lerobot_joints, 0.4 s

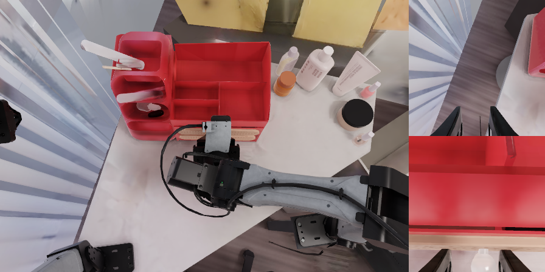R joints 67 100 64 -38 47 66, 252 -31 100, 75 -10 -65, -12 -99 2, 39. L joints 11 79 100 -85 5 11, 283 346 303, 46 -1 -89, -3 -100 0, 24. Camera 57 23 798, 28 -4 -96, -14 -99 0
{"right_j1.pos": 67.0, "right_j2.pos": 99.8, "right_j3.pos": 64.5, "right_j4.pos": -37.6, "right_j5.pos": 47.3, "right_j6.pos": 66.0, "right_grip.pos": 39, "left_j1.pos": 10.8, "left_j2.pos": 78.9, "left_j3.pos": 100.3, "left_j4.pos": -84.5, "left_j5.pos": 5.4, "left_j6.pos": 11.0, "left_grip.pos": 24}

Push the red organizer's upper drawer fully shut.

{"right_j1.pos": 66.6, "right_j2.pos": 98.9, "right_j3.pos": 64.9, "right_j4.pos": -38.1, "right_j5.pos": 49.3, "right_j6.pos": 65.4, "right_grip.pos": 40, "left_j1.pos": 10.8, "left_j2.pos": 78.9, "left_j3.pos": 100.3, "left_j4.pos": -84.5, "left_j5.pos": 5.4, "left_j6.pos": 11.0, "left_grip.pos": 24}
